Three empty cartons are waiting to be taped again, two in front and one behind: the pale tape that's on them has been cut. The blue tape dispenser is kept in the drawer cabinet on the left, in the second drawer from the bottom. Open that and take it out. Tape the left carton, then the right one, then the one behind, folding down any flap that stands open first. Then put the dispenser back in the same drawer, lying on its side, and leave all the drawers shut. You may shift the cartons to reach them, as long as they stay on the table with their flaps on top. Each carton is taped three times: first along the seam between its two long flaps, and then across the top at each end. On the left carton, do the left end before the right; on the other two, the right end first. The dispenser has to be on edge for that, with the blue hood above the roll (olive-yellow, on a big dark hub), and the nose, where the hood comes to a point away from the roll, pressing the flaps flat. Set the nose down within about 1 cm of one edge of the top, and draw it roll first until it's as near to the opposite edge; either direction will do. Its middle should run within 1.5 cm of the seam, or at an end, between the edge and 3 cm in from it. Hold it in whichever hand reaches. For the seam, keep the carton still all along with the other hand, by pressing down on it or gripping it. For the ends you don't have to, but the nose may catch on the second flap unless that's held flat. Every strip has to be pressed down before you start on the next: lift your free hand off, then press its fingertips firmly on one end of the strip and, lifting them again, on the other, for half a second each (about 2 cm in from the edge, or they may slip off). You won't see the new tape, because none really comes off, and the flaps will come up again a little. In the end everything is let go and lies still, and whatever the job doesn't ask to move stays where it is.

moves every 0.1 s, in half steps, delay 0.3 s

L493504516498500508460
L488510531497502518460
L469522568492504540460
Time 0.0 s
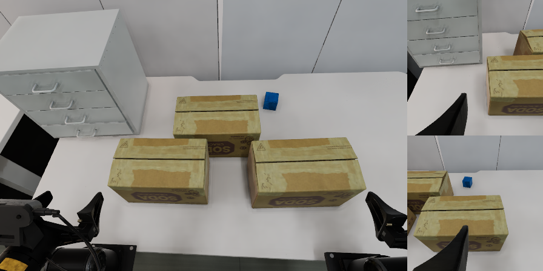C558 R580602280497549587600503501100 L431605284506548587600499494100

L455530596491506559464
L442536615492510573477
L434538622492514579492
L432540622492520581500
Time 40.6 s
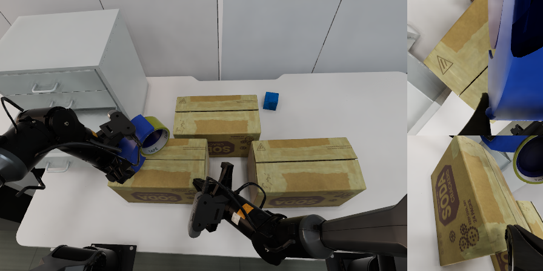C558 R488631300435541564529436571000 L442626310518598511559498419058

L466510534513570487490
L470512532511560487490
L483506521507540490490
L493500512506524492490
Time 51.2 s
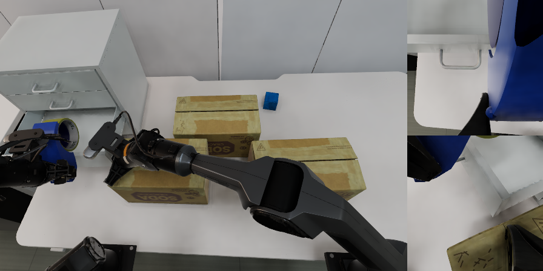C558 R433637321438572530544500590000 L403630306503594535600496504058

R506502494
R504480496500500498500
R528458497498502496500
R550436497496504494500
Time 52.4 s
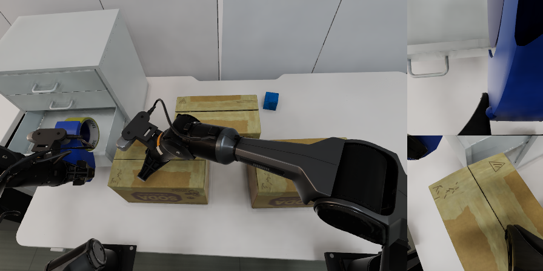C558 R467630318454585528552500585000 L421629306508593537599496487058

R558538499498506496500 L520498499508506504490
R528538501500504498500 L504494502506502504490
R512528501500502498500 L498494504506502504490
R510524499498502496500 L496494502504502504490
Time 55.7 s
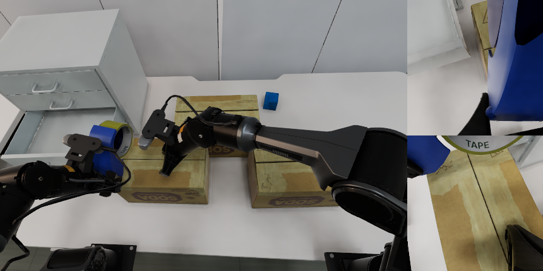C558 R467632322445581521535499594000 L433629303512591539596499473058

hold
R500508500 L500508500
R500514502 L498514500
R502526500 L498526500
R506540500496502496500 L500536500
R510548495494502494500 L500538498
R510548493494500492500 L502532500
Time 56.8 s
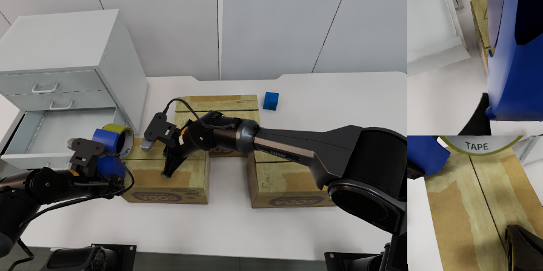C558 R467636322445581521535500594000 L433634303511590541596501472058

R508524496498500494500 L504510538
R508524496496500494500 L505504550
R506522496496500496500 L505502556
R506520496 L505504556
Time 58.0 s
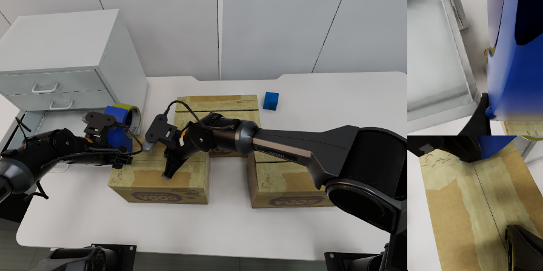C558 R468637321445581520535500594000 L434635324511591539596500472058

R504508498 L500506540
R504508498 L500506538
R504508498 L502506536
R504508498 L502506536
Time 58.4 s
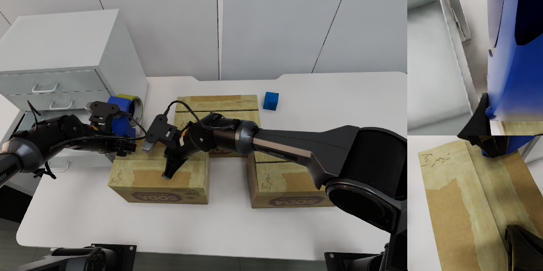C558 R468637321445581520535500594000 L435635331512591539596499473058

R504508498 L502506536
R504508498 L500506536
R504508498 L502506530
R504508498 L501506522
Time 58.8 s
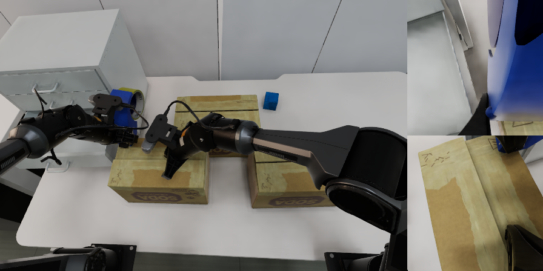C558 R468637321445581520535500594000 L435635337512591539596500473058

R504508498 L501502512
R504508498 L500500504
R502500498 L500488498
R500492500 L500478494
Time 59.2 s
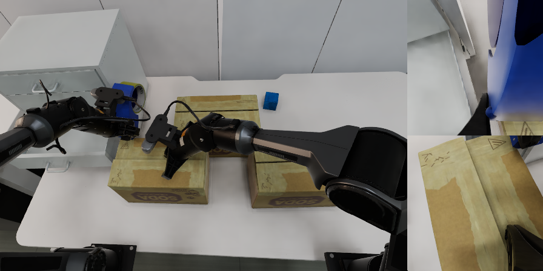C558 R468637321445581520535500594000 L435635342511591540596500473058

R500482500500500500500 L500480494
R498474500 L500482494
R498470502 L500488494
R496464502 L502492492
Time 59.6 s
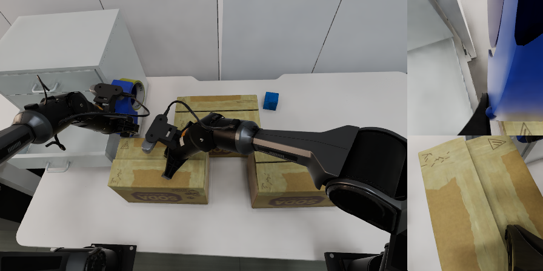C558 R468637321445581520535500594000 L435632343511591540596500473058

R494458504504500504500 L502492494
R492456504504500506500 L500494494
R490454505506500506500 L500496494
R490450507506500506500 L500498494
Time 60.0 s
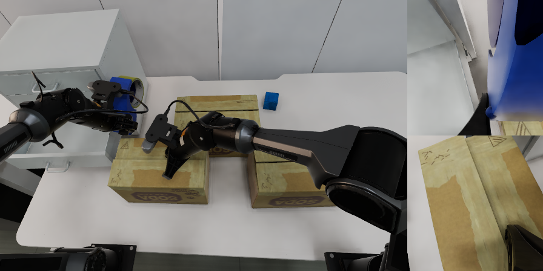C558 R468637321447583519535501594000 L435630342511591540596500473058

R490450507506500508500 L500498494
R488450507506500508500 L500498494
R488450507506500508500 L500498496
R488450507507500510500
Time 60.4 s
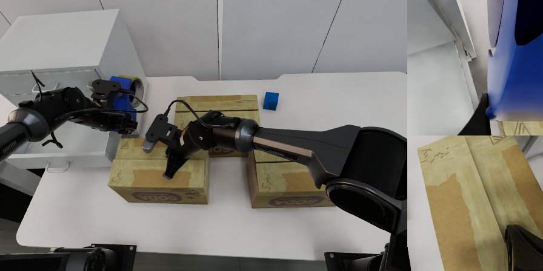C558 R469637321448583519535501593000 L435630342511591540596500473058

R486450507508500510500
R486450507508500510500
R488456507506500508500
R490470505504500506500
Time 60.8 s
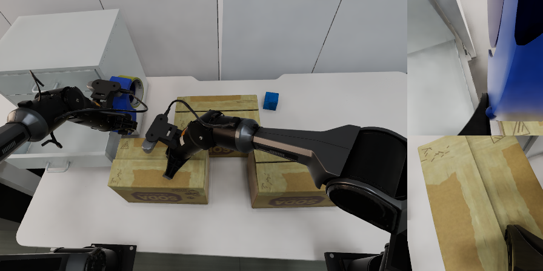C558 R469637321448583518535501594000 L435629342511591539596500473058

R496486502
hold
hold
hold
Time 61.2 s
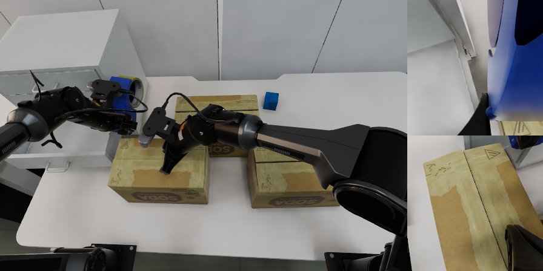C558 R468631322445581521536500593000 L435629342511591539596500473058

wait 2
L501494482
L504488464500496500490
L496482428494482500490
L487482401490470501490
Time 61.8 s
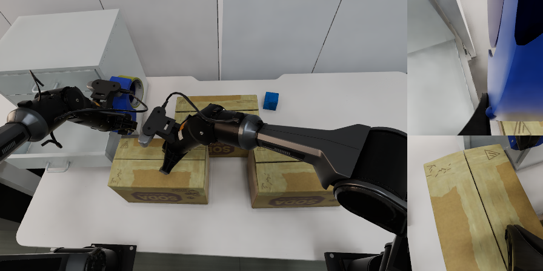C558 R468631322445581521536500593000 L435629342511591539596500473058

L457488408488450499490
L436494429488434495490
R488498503500502502500 L420502454488424491490
R476496507502504504500 L412508464489418487490
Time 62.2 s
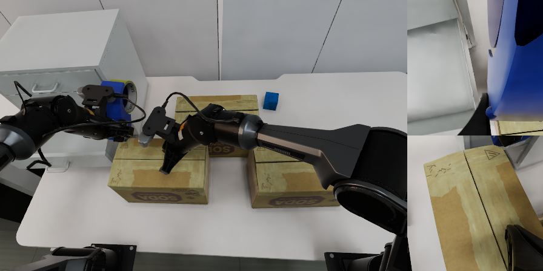C558 R468631322445581521536500593000 L434624329506592539599499487058

R433492523507508512500 L413516452491418484490
R398494533509512518500 L417518436493418486490
R366494543511516525500 L422526420493420486490
R350494548514518531500 L425530412491418486490
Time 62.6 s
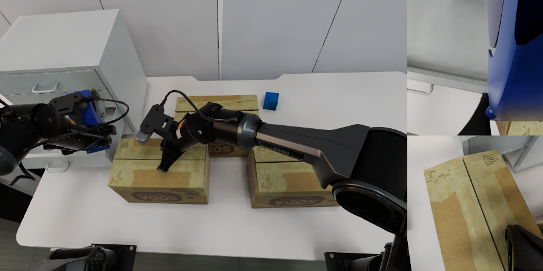C558 R464629324444579523538500593000 L421623323495594535595493532058

R368506541514516531500 L432530417493424488490
R391520532514514529500 L436528425493428490490
R435540519509508518500 L453522446494448492490
R466550510504504508500 L470518461494466494490
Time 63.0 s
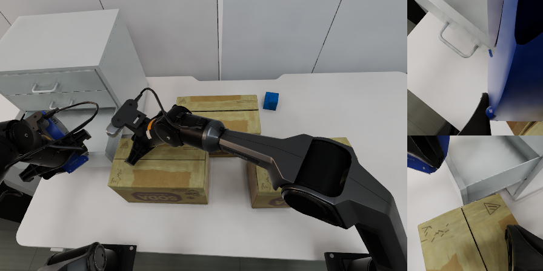C558 R444629331437570532545499589000 L410625312488595530573488567058

R488548503500502500500 L487514477496484498490
R496542498500500498500 L495512486496494500490
R496528498 L497510490
R498526496 L498510492
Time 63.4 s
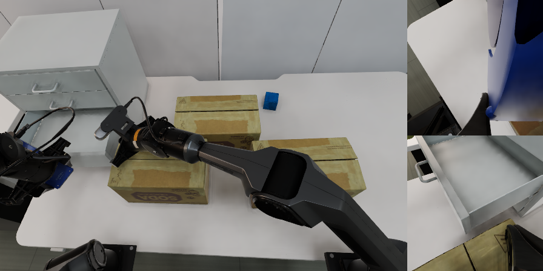C558 R435637334434564538550500587000 L402627304483596524550487586058

R498526496 L500510492
R500526496 L500508492
R500522496 L500506494
R500520496 L500504498
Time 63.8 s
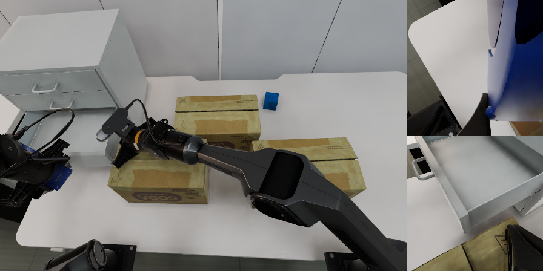C558 R434637334433563539550500587000 L402628304483596524549487586058

R496494492
R493468490500498500500
R488454459500492498500
R484448427498488496500
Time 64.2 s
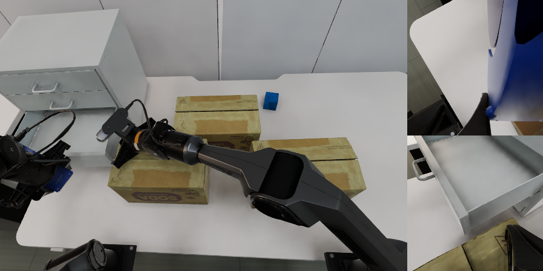C558 R434637334433564539550500587000 L402628303483596523549488586058

R482464385495480490500
R485488355491476484500
R492524374491480484500
R495548404493484486500
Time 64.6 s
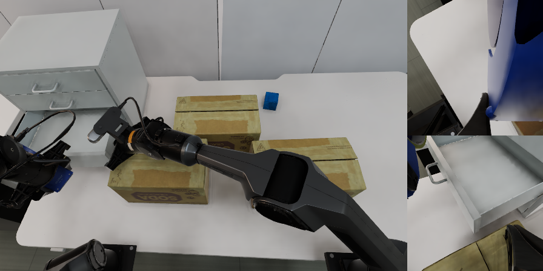C558 R433630328433565536547499588000 L402628303483596523549488586058

R501558448495492488500
R505558478496496492500
R504546494496500494500
R504544496
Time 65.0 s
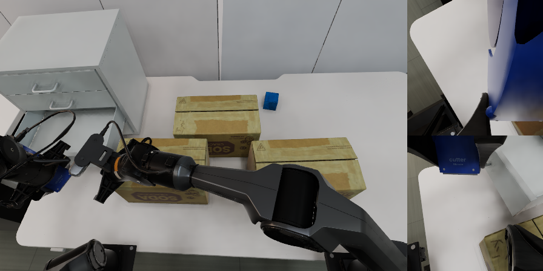C558 R431632308435572526536499593000 L402628303483596523549488586058

R502532498
R502526498
R504524498
R504524498
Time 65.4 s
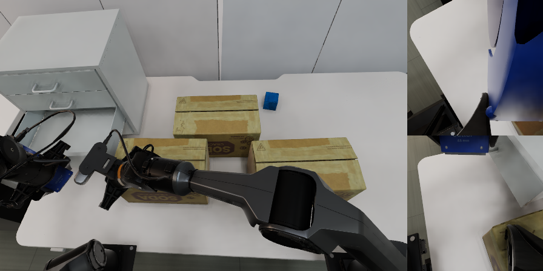C558 R432637306437574525536499593000 L402628303483596523549488586058

R502516498
R500506498
R508478496498500498540
R514452493498502498540
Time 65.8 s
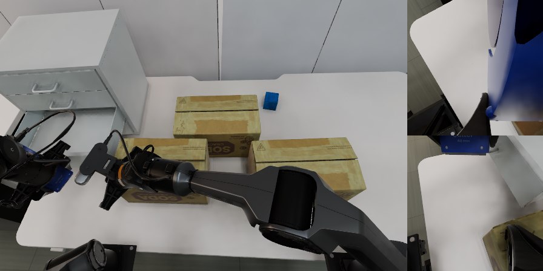C558 R432637306436573525535499593000 L402629303483596523549488586058

R551446481494508492540 L506500502
R585448470487514487540 L514498503500502500490
R622468456485518481537 L553494511500512498490
R643488447483520475521 L589490515498522498490
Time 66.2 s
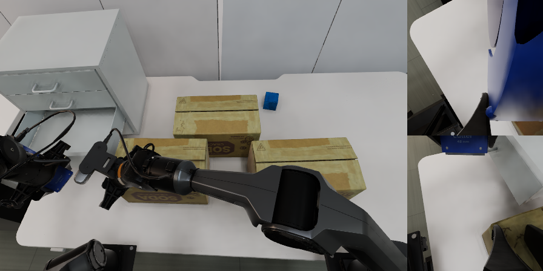C558 R435633306439575524537500593044 L402629303483596523549488587058

R653500440483522473506 L627488518496530500490
R655504440485522473500 L647488515496534500490
R655504440487522475500 L657488512498534502490
R655502442489524477500 L659490512498534504490
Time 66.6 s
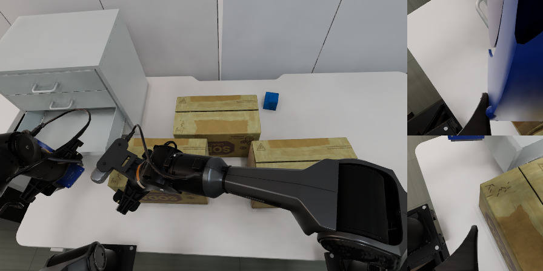C558 R458628298452584523548503588080 L415628306486596523559489580058

R655502442491524476500 L658492504498532506490
R655504442493526476500 L658492496498530508490
R655504438495526476500 L657492486501526510490
R655506434499526476500 L657494480501524512490
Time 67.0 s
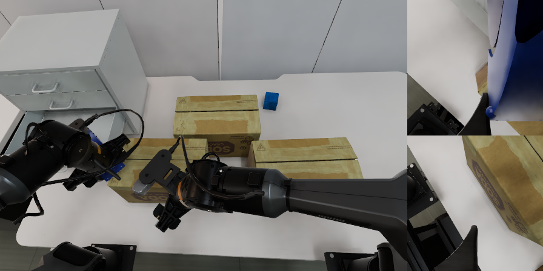C558 R484628288467592522560502580080 L442627309490596526575490565058

R639504443501524478500 L651500478503520514490
R622504452503522480500 L647506478503518514490
R581504472503514486500 L613510482503514512490
R547502486504508492500 L583512486505510512490
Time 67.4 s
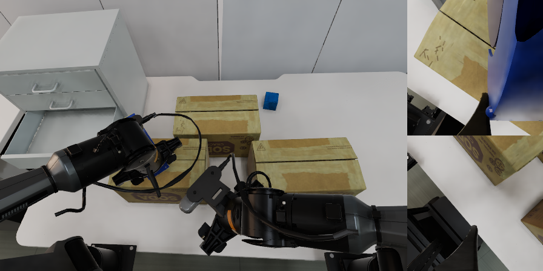C558 R509628277482595524570496571080 L470627307490595528586494551058

R520502497504504496500 L540506492503504510490
R510502499 L510498495502500508490
R506502502 L496494496
R506502502 L492492498
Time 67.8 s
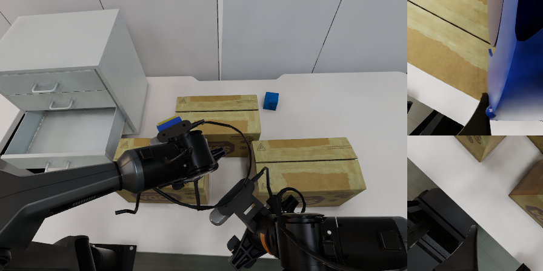C558 R518627273487596526574492566080 L488630305488594531590497544058

R506502502 L494492498
R506502502 L494494498
R506502500 L494496498
L496498498
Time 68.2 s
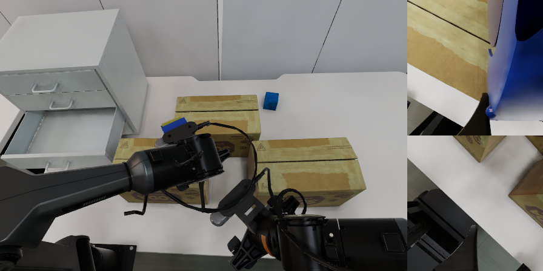C558 R518627273487596526575492566080 L488630305487594531590497545058

hold
hold
hold
hold
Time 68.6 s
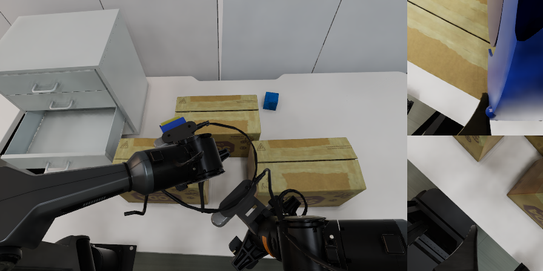C558 R519628273488596527574490566080 L487630305486594531589499545058

L500504500494500496490
L498510500490500495490
L500522498479500489490
L500530498471502485490
L504534498473502485490
L506534498477502487490
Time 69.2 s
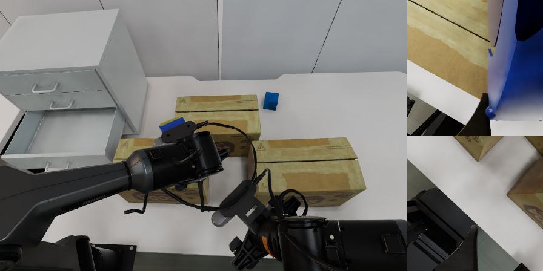C558 R519628273488596527574490566080 L486630305486595527589500546058

L506526498486502491490
L504518498492500492490
L504512498496500494525
L504512498496500496525
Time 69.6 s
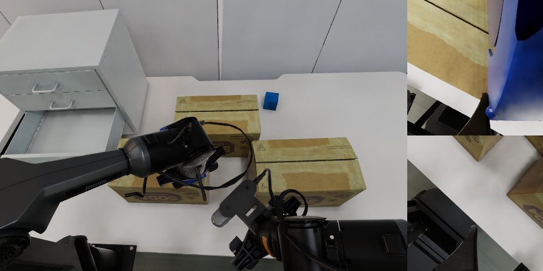C558 R519628273488596527574490566080 L486634305491598516589501545058

L504506496498500498520
L504504494500500498500
L505484490510500503500
L507464484520500507500
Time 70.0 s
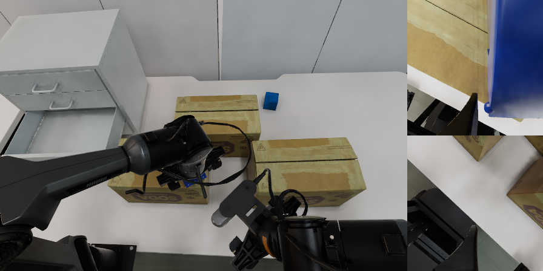C558 R519628273488596527574490566080 L486634305492599514589501545081

L509434488532500502500
L508412494540498496500
R494498506 L483396519539488484500
R489496511 L460388540535480474500
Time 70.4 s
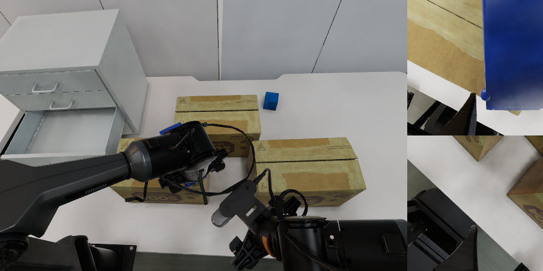C558 R519628273488596527574490566080 L488630303490597523590499544081

R460490534500508504500 L423390552528466469500
R431486560502516508500 L395396555522458465500
R402482587503522512500 L382400544522454463500
R387478604505526514500 L381406530522456465500
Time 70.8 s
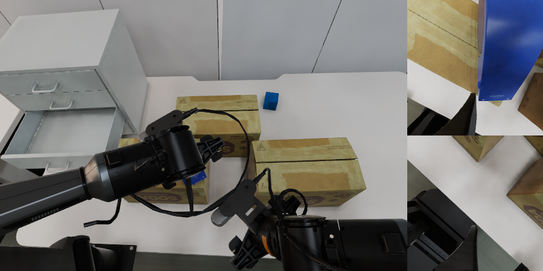C558 R518627274488595527576491565080 L484613308500591542584478549081

R381478610505526516500 L409428515517468473500
R383480608505524516500 L432448505513478481500
R412488587503518514500 L464474500505488490500
R439492565501514510500 L486490497502496494500
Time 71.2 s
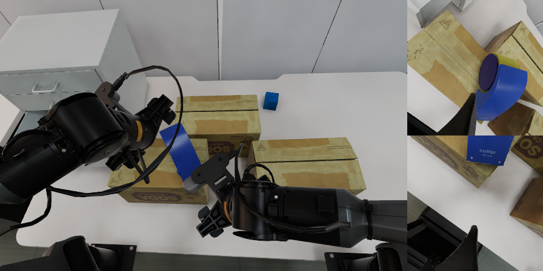C558 R501624289487594531584494553080 L465596315506584555563454563081

R468498538500508506500 L496498496
R483500519
R492502506
R494500504
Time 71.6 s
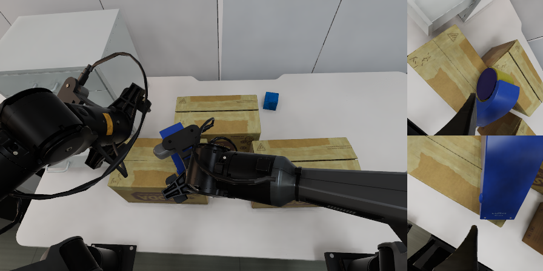C558 R489623301484593534589499546080 L461593315506582557558451565081

R496500504
R494500504
R496500504
hold
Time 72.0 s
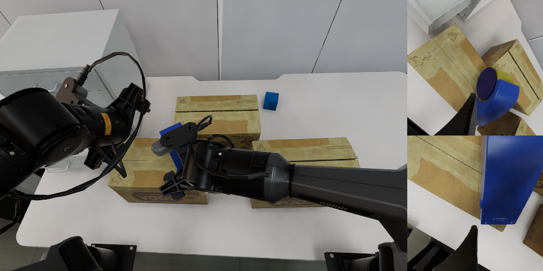C558 R489623302484593534589498546080 L461592315507582557558450565081

hold
hold
hold
hold
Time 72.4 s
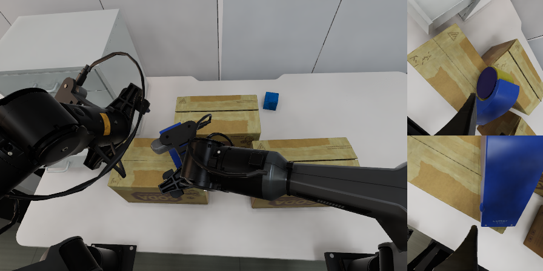C558 R489623302484593534589499545080 L461592315507582557558450565081

hold
R498508502496500498500
R496516506492500494500
R493534510481500489500
R493548514473498483500
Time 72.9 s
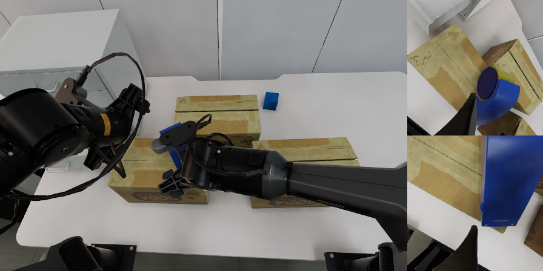C558 R488623302484593533589499545080 L461593315507582557558451565081

R493552514471498483500
R493552514473496485500
R494540508481496489500
R496528504488496493500
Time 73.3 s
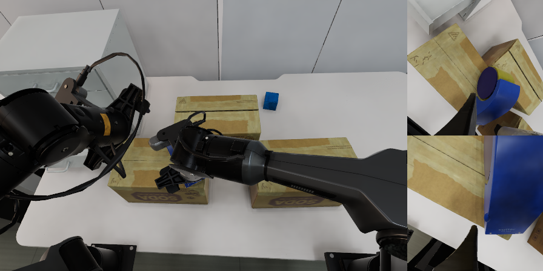C558 R486628305489596524590500544080 L461593315507582557558451565081

R500514500494498496500
R500504498
R502500498
hold
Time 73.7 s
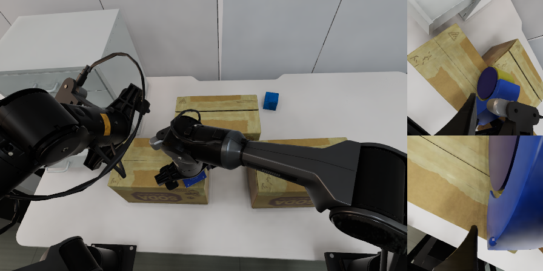C558 R485636307494599513589499545080 L461593315507582557558451565081

hold
R502500498500498498460
R502500498500498498460
R502500500500498498460
R500500500500498500460
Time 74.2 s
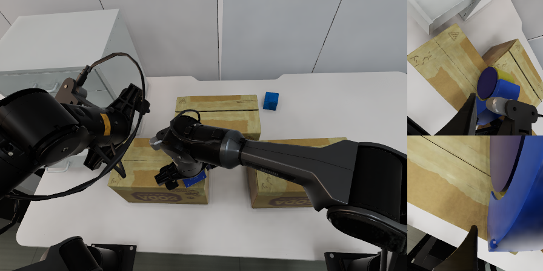C558 R485636307494599513589499545067 L461593315507582557558451565081

R500500500500500500460
R500500500500500500460
hold
hold
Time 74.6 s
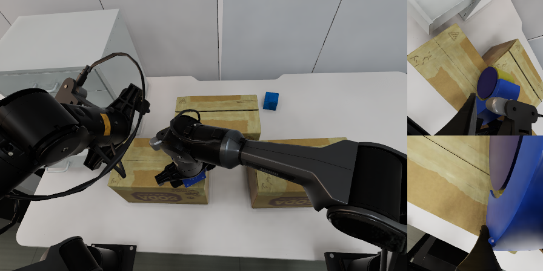C558 R485636307495599513589499545058 L461593315507582557558451565081

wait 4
R500490500508500504490
R500482498514500507490
R512468491525506511490 L498506502500506504460
R515452487533512514490 L496514504500510506460
R533450480531524512490 L491538510499530516460
R551458473525534511490 L487558517497546526460
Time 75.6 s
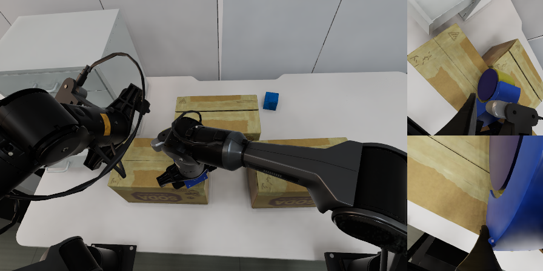C558 R488635305495599516589497545058 L461593315507582557558451565067

R545474480516530507490 L481576519498562534466
R533484488510524505490 L479584521498570536483
R500488500510520507490 L477590523500574538500
R478488505510522509490 L477590525502574538500
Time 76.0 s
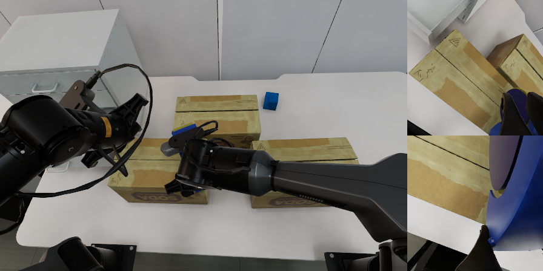C558 R496630300497596529595494530058 L457601317508584553576461551000

R460492510515532511490 L477594525502574538500
R451496513517538513490 L477598525502574538500
R462496510512528509490 L477590523502570536500
R478494509510518505490 L479582521502564532500
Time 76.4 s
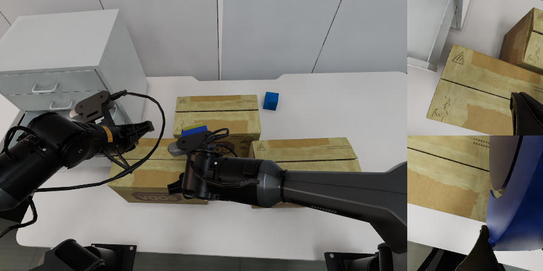C558 R494629300497594533598497518058 L452617320510586549597480515000

R490492508508508504490 L485556517501544522500
R496492508506504502490 L493536510501528514500
R496490506 L498518506500512504500
R496490506 L500512504
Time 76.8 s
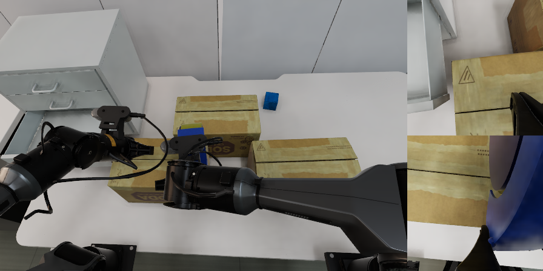C558 R490630300499593537600499505058 L447630322511588545598498478000

R496490506 L502508502
R496490506 L502508502
R496492504 L502508502
R498494502 L502506502
